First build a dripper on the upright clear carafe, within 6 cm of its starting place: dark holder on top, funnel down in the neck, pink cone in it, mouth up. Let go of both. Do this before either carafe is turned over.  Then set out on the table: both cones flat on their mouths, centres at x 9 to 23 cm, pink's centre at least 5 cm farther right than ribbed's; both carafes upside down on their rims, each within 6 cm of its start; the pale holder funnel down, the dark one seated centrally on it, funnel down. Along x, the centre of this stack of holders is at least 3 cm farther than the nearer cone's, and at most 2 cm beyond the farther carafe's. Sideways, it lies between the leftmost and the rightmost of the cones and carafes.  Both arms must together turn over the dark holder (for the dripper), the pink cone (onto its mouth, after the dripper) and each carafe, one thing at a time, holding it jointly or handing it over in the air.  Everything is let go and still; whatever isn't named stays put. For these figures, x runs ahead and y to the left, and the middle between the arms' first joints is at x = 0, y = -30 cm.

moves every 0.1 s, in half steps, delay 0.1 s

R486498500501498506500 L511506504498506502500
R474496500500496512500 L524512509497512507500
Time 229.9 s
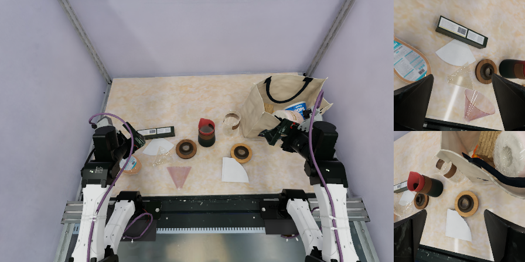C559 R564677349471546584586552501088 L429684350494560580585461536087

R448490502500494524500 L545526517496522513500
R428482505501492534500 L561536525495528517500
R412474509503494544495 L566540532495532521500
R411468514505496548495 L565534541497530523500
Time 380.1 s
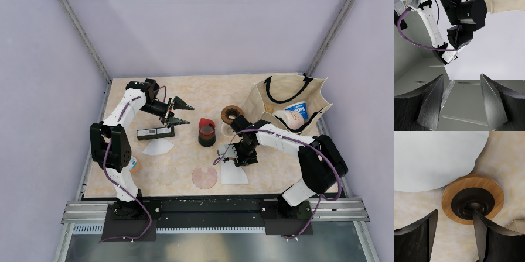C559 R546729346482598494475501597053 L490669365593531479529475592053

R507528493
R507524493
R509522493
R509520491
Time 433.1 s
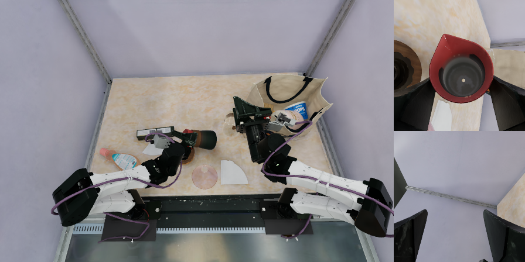C559 R527647363485480597508597521085 L485701363521533592541412523075

R447552470515466494500 L487398536523486436490
R447556472513466492500 L485398537523486438490
R441564475509466491500 L485396537523486440490
R439562475505464493500 L485398535523486440490
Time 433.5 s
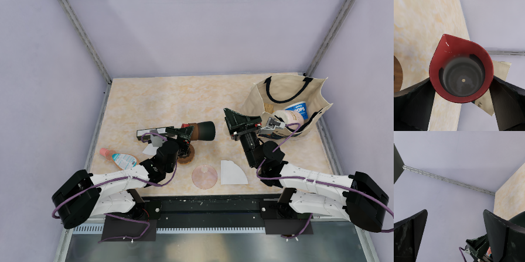C559 R519659360468477592510596527085 L483695368521525595520404521075

R436562477503466493500 L485400533523486442490
R436564477499466494500 L483402533524486444490
R440558479498468498500 L483408533522488448490
R452542479498472502500 L486414526521490452490
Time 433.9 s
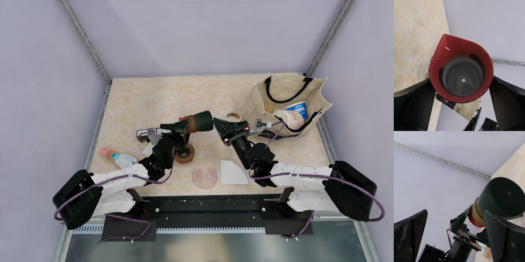C559 R510668359455481587513595527085 L480689372519517597504402517075

R461532482499476504500 L487418522520492457490
R467522485499480504500 L491420518520494460490
R478514487499484506500 L492424513519494467490
R483508495499488506500 L494430511518494471490
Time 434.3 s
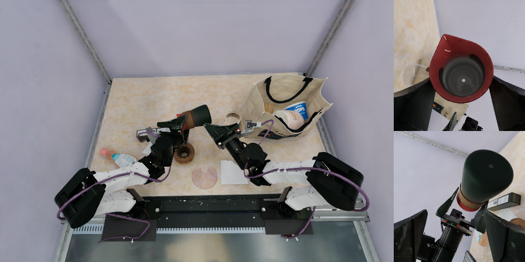C559 R503677358445486582514595526085 L479686375517513598492401515075

R486498500499492506500 L495434507516496475490
R487494506499496506500 L495436507517496477490
R487488510499496508500 L495436507517496477490
R486484512499498508500 L497436507517496477490
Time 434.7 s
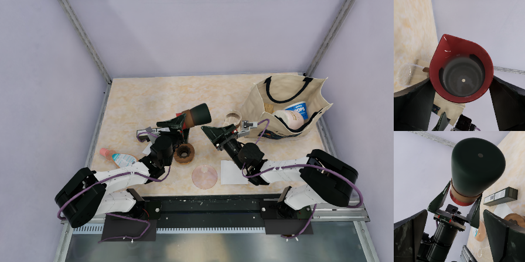C559 R501679358443488581515595525085 L479685375517512598490401514075

R488484512499498508500 L497440507515496479490
R488486512499498506500 L497450505512496484490
R489490510499498506500 L497460505510496488490
R491492509 L496474503507498493490
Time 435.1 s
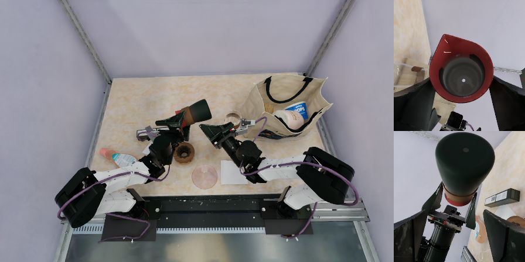C559 R499678360442487581515596526085 L479680376518506598482402509075

R493494505 L496486501
R494490503499498506500 L496496501
R496486503499498506500
R498486502499498506500
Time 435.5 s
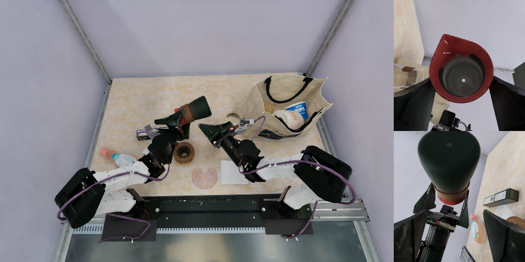C559 R498679361442488581516596525085 L479677376517503598480402507075

R498486502499498506500 L500504500
R498486500499498506500 L500506500
R498486500499498506500 L500504500
R500488500 L500506500
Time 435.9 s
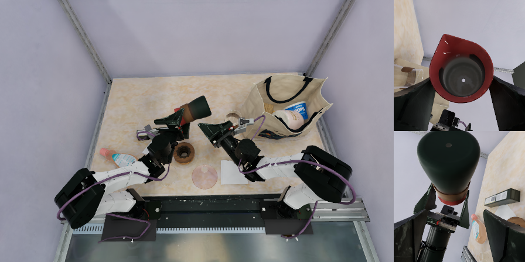C559 R498679361442488580514596525085 L479677376517503599480402506075

R502492500 L500506500
R502496500 L500506500
R502494500 L500506500
R502494500 L502506500
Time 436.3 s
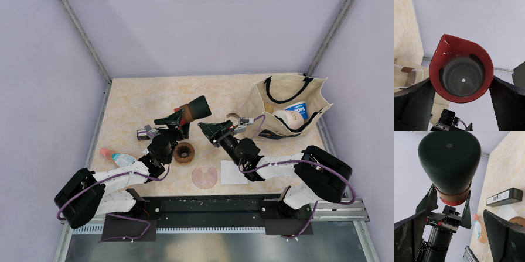C559 R498678361441488580513596524085 L479677376517503599480402506075

R502494500 L502504500
R502496500 L502504500
hold
hold
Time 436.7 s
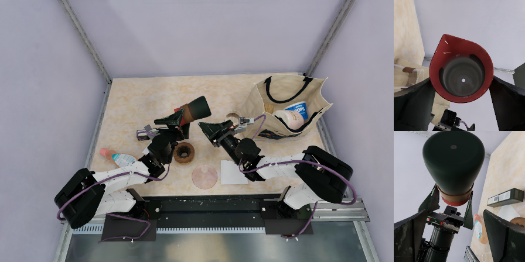C559 R498678361442487580512596524085 L479678376517504599480402507075

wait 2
R497498507
R494496511
R488494524
R481494535
R472502543
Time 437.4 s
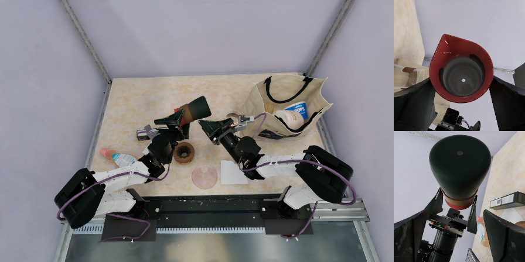C559 R498674363442485580511596526085 L479678376517504599480402507075

R467512546495500495500
R464518542495498495500
R465520538495498495500
R473520533495498495500
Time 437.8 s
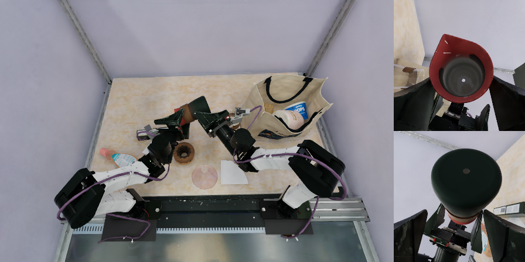C559 R494672370443484580511596527085 L478678376516504599480402507075

R478516528495498495500
R481512521
R481510519
R481510519 L502504498
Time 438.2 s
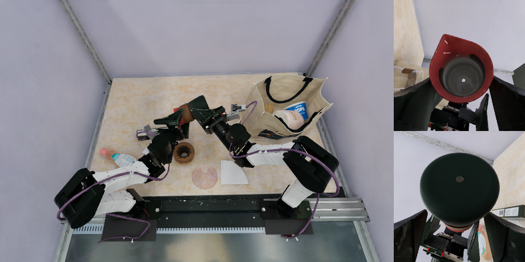C559 R491673374442486580512596525086 L478677376515503599480402506075

R484510517 L502504498
R486508516 L502504498
R486508516 L502504498
R488508514 L502504498
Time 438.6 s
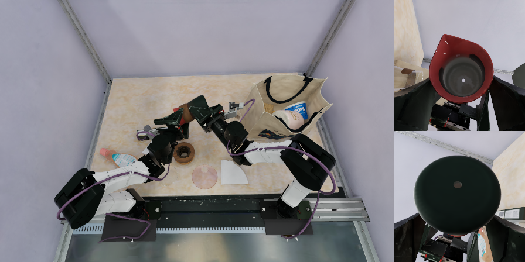C559 R489673376442487580513596525086 L478677376515503599480402506075

R489508510 L502504498
R493508505 L502504500
R495508505 L502504500
R494508503 L502504500
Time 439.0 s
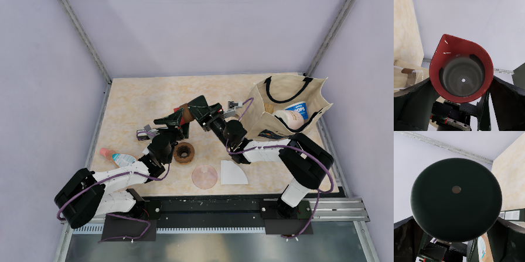C559 R488673377442487580513596525086 L478677376516503599480402507075

R496506503
R498502500500500502460
R500498500500500502460
R502496498502500502460
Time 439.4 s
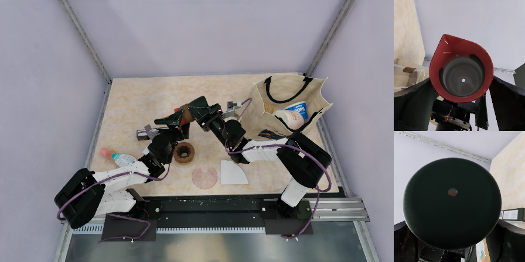C559 R488675378442488580513596524079 L479678376517504599481402507075

R502496498502500502460
R502496498502500502460
R502496498
R502496498
R502496498
R502496498
R502496498
R502496498
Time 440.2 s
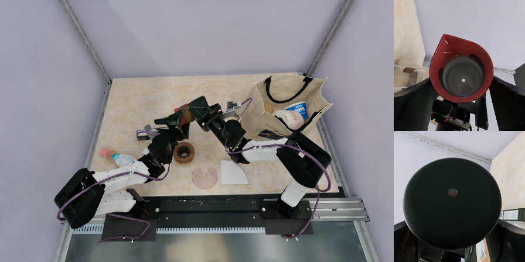C559 R488675378442488580513596524079 L479678376517504599481402507075

hold
hold
L498502498498500500514
L498502498498500500513
L498502498498500500512
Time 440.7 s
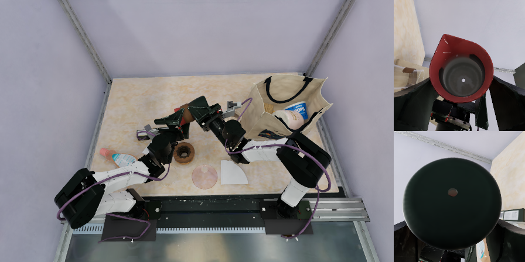C559 R488674378442488580513596524079 L479677376517503599481402506080

L497506496
L496508484
L495508470
R500500500501500494490 L490514445497500505500
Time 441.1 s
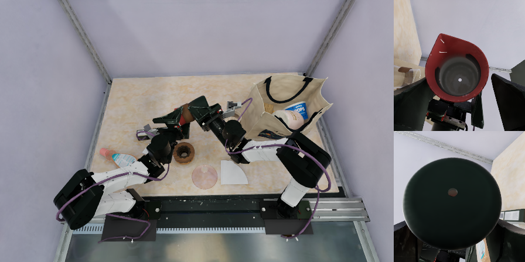C559 R488674377442487580512596525079 L478675376517502599479402505086

R500502502502502484490 L486520423495500507500
R501502504503502469490 L477526415494498511500
R501494504506502459490 L469532418491494518500
R503476504511502454490 L466544438488492524500
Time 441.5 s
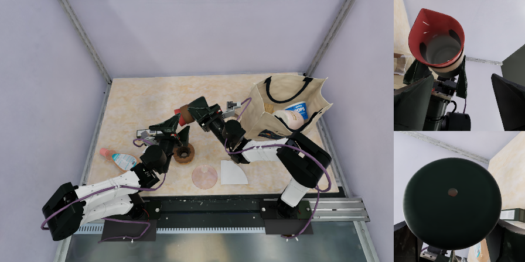C559 R488678377441493580522595524079 L477668362520496598472404501087

R503454506517500451490 L467556455485492533500
R501446508519500451490 L472564476485492537500
R501452508518500447490 L480568487486494541500
R503474508518500445490 L493570495486496539500
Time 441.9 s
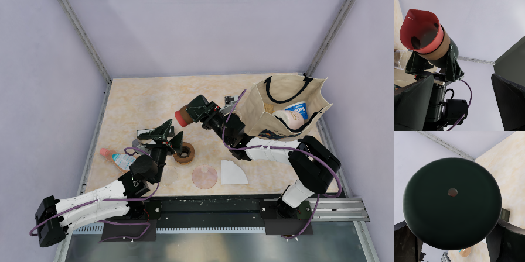C559 R488674378440501580541586530079 L471666355517496598472404501087

R505494507516500443490 L500566500487498534500
R507516505516500443490 L504558499488500530500
R507526503518498443490 L506552499492500526500
R507536505519498442490 L506546499491500524500
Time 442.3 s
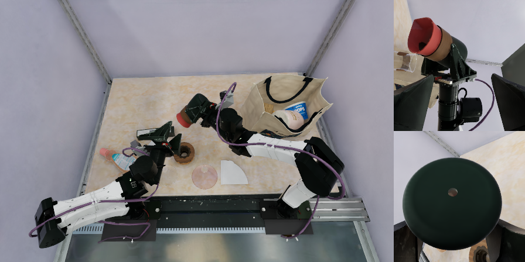C559 R489679379440512579562570535079 L471668355516499599478403503087

R505544507521498442490 L506544499493500521500
R503558508523498442490 L504542501493502519500
R501574506523498440490 L502534502494500515500
R501588504523498438490 L502522500497500509500
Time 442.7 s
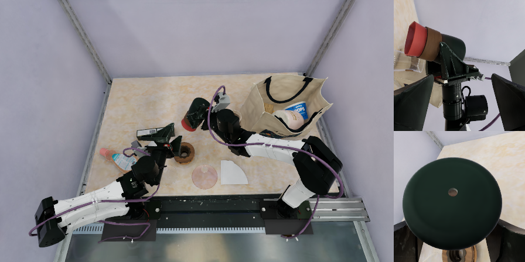C559 R490686379442519579575552542079 L471672355517502599484401505087

R505592503523498438490 L502508500
R510596502523498440490
R513590504524498446490 L500494500
R511558504520500460490 L498492500
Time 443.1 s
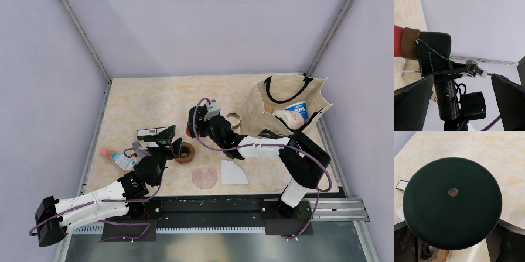C559 R491703379447530579585522548079 L472675355517505598489401507087

R507546505520500471490 L498492500
R503532506519500477490 L500492500
R501526506518502483490 L500492500
R501530504512502486490 L500494500
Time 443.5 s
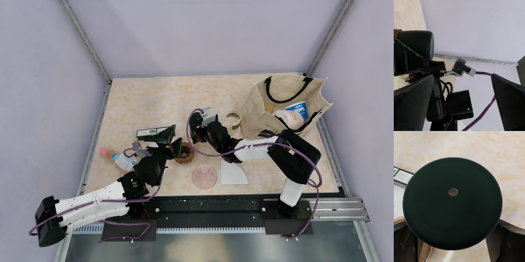C559 R492711379449531580586509550079 L472674355517504599488401506087

R502528502508502489490 L498496500
R500522502509502493490
R500516502507502495490
R500514502505502495490
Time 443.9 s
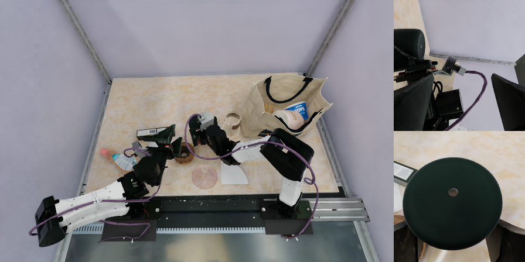C559 R492716379451531581586504551079 L472674355517504599487401506087

R500514500506502497490
R500514500
R500514500
R500514500
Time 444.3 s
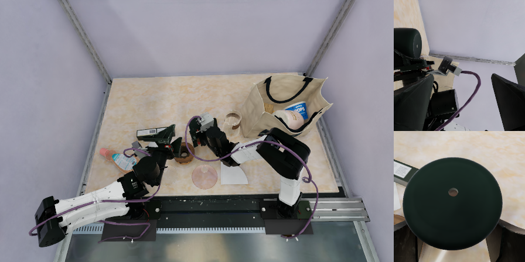C559 R492719379450531581586503551079 L471674355517503599487401506087

R500510500
R500508500
R502506498
R504506497
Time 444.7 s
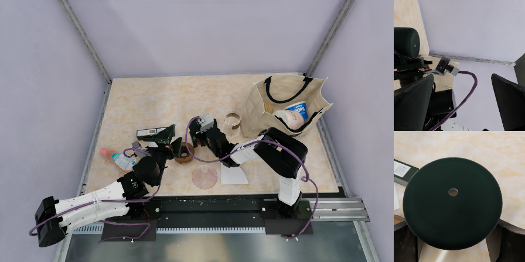C559 R492719380450529582586503551079 L471674355517503599487401506087

R504508497501502494490
R504506497501502494490
R502506498
R502506498
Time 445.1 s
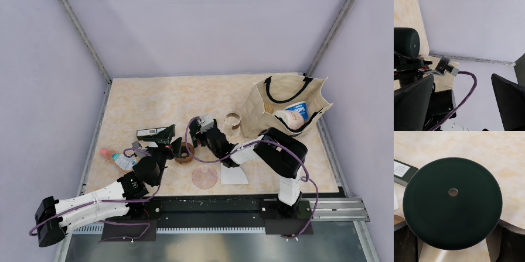C559 R492719380451529582586502551079 L471674355517503599487401506087

R502506498
R502506500
R502506500
R502506500
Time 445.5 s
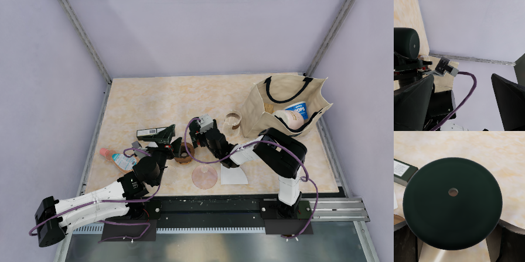C559 R492719380451529582586501551079 L471674355517504599487401506087

R502504500
R500504500
R500504500
R500504500
R502504500
R500504500
R500504500
R500504500
R500504500
R500504500
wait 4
R502504500498500500514 L497488505501504504500
R502502498498500500509 L491476509503506508500
R502504498498500500509 L480450517507514517500
R502500498 L477422524512520524500
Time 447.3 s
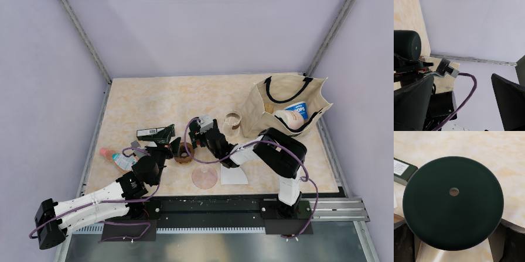C559 R493720379452530582586501551086 L469674356516504599489401506087

R506494489 L480402525516528528500
R513490478 L489400520517536532500
R526482456 L503424510513538532500
R539474435 L514440502511538531500
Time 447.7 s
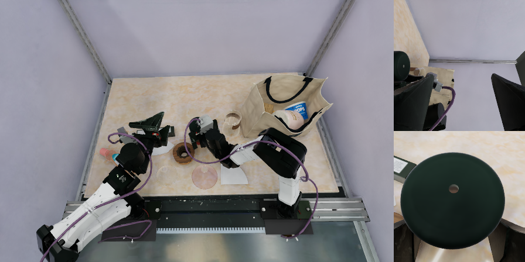C559 R494722378452532582586500551086 L460660363519500598499400500087

R543454427501504506500 L527458494508534523500
R542442433501508508500 L525470492507526517500
R543444451497516509500 L521474491506520511500
R547456464490524503500 L513470492509512507500
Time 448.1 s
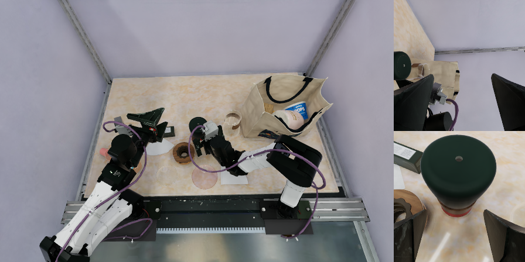C559 R498716368452531582586500551086 L462658363530502595507400500087

R548466485484534500500 L505466495511508504500
R550472494480540499500 L504464497510504502500
R541466506478546499500 L502464498510504502500
R538458510480550501500 L502464500510502500500
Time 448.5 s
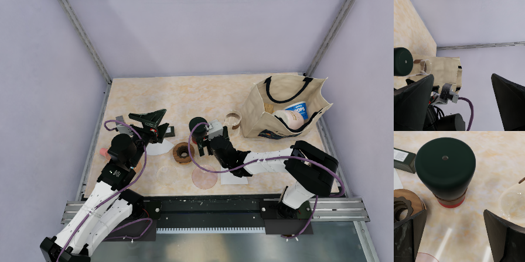C559 R504710366465538586593503537086 L463658362533503594509400500087

R540458508482554501500 L500466500510502500500
R545466503484556498500 L500478500508502501500
R550478496485558496500 L500486500
R552488494487562494500 L500490500
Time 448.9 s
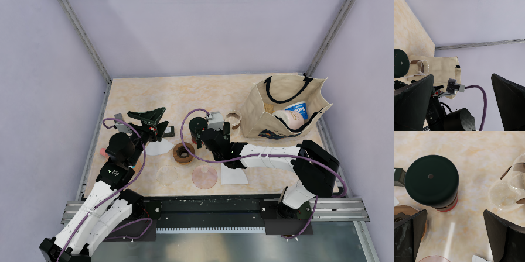C559 R505704368482543588598506517086 L463655362534501594510401497087

R553500492487562492500 L502492500
R557504491488564490500 L500494500
R562500495488564490500 L500496500
R562494499490564489500
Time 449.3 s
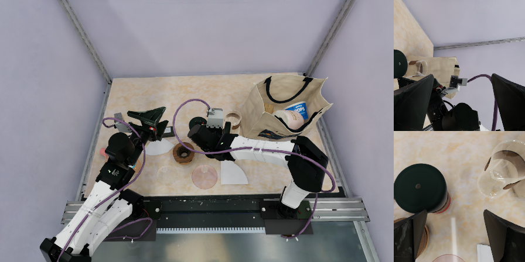C559 R507702369505550586599506490086 L464654362534499594510401495087

R565488504491564491500
R570486507491564491500
R575482515491562491500
R580480520491562491500
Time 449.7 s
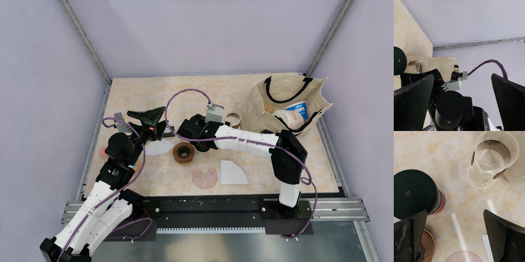C559 R509701370527556578593506464086 L464654362534499594510401495087

R582484520493554491500
R575488515491546491500
R561492503492532489500
R551496500493522491500
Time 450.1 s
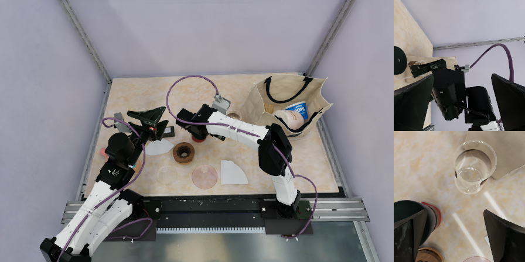C559 R515699376544558568581506442086 L464654362534499594510401495087

R544502499493516491500
R541502502493514493500
R535502503495510493500
R531502503495508495500
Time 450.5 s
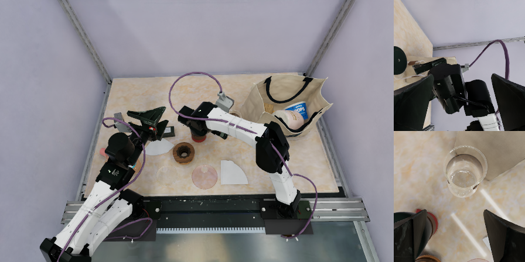C559 R519699378550559563577504436086 L464654362534499594510401495087

R529504504497504494500
R527506504497504494500
R527506504497504492500
R529508502495502493500
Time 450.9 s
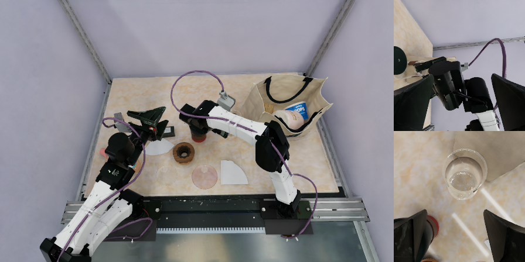C559 R519700379550559563576505435086 L464654362534499594510401495087

R528508498495502491500
R526508496495500491500
R525506494495500491500
R525504492495500491500
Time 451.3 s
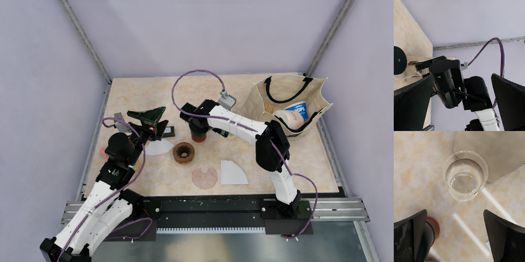C559 R520700380550559563575505435086 L464654362534499594510401495087

R525502492495500491500
R525502492495502491500
R523500492495502493500
R519496495497500494500
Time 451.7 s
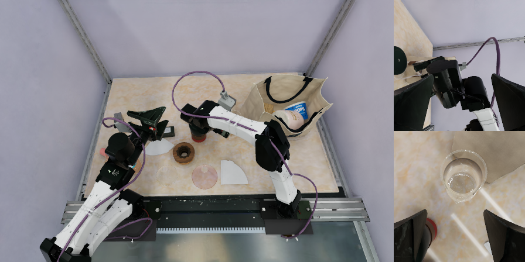C559 R521701380552559562575503434086 L464654362534499594510401495087

R513494494
R509492495
R502486500
R500486500
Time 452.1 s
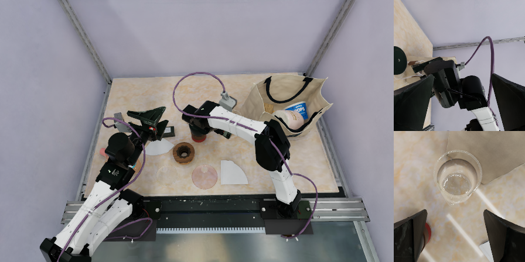C559 R523702379553559561575499434086 L464654362534499594510401495087

R500488500
R500492500
R498496502
hold
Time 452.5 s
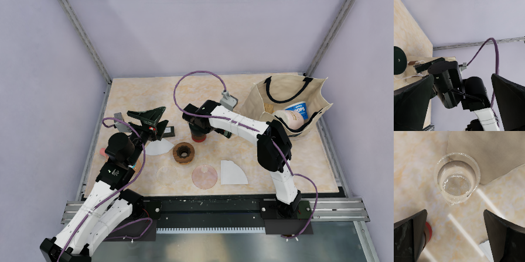C559 R523701379553559561576501434086 L464654362534499594510401495087

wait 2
R503506506
R505508509
R515518518
R522524527
R526528535
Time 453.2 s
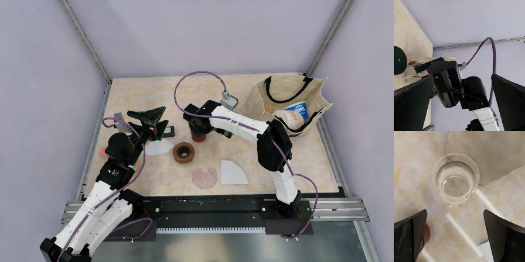C559 R525703379554559560576498435086 L464654362534499594510401495087

R524526541505500503500
R521526545507500505500
R517526546507498505500
R517526544507498505500
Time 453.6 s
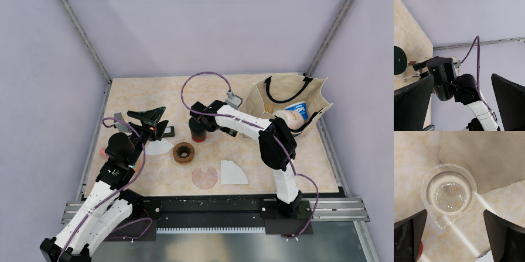C559 R531708384555559559575496434086 L464654362534499594510401495087

R513522543507498507500
R507516535507498507500
R505510530507498505500
R497506523505498505500
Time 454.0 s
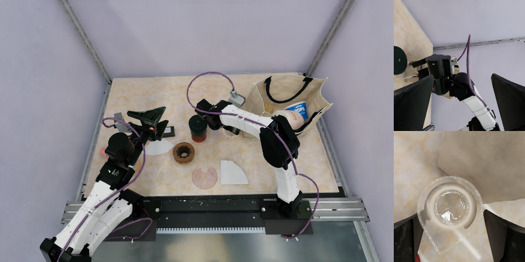C559 R534711388555559559575496434086 L464654362534499594510401495087

R494502515505498505500
R494500511505500505500
R493500509505500505500
R495500509505500505500
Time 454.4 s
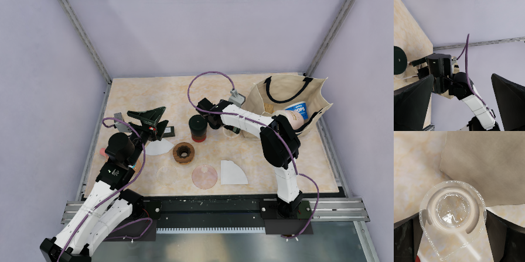C559 R534711389554559560576497435086 L464654362534499594510401495087

R495500509505500505500
R497500507503502506500
R497500505
R498500502503500504460
